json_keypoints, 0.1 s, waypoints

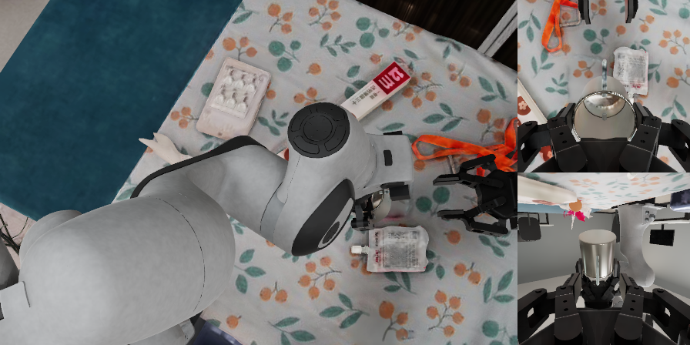R 398 -106 165, -53 85 -1, -85 -53 1, 45. L 333 11 180, 16 -28 -95, -85 -53 1, 64. Camera 55 52 1091, 24 13 -96, 49 -87 0
{"right": {"points": [462.3, -207.8, 166.3, 425.9, -88.9, 165.0, 370.8, -123.6, 165.9]}, "left": {"points": [312.8, 45.1, 293.3, 296.8, -11.0, 180.3, 368.3, 33.6, 179.4]}}

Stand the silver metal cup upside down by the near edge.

{"right": {"points": [439.8, -167.5, 170.5, 405.6, -47.9, 170.6, 350.0, -81.5, 170.5]}, "left": {"points": [309.7, 47.5, 296.0, 311.4, 1.4, 183.0, 349.5, 24.1, 183.0]}}
